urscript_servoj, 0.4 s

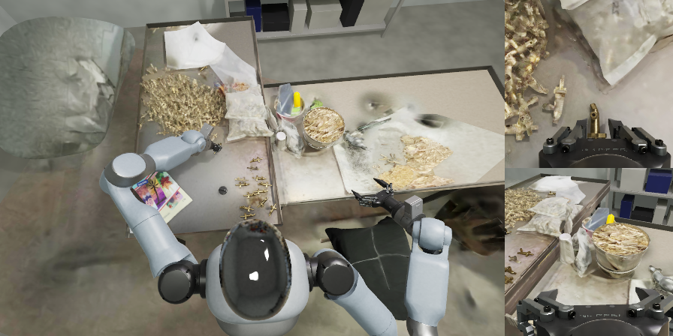R joints -128 50 109 123 50 -34 -51, 305 -441 260, 75 33 -58, 41 -91 1, 103. L joints 137 59 -70 -79 -114 26 -1, 626 160 21, 35 -24 -91, -57 -82 -1, 29. Camera 17 -1 1219, 37 -1 -93, -5 -100 -1
servoj([-2.2354, 0.8757, 1.9006, 2.1444, 0.8813, -0.5980, -0.8983]) # right
rq_move(0) # right
servoj([2.3860, 1.0284, -1.2269, -1.3817, -1.9859, 0.4558, -0.0149]) # left
rq_move(184) # left

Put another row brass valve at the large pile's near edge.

servoj([2.2439, 1.0435, -1.1971, -1.4704, -1.9054, 0.4896, 0.1102]) # left
rq_move(181) # left
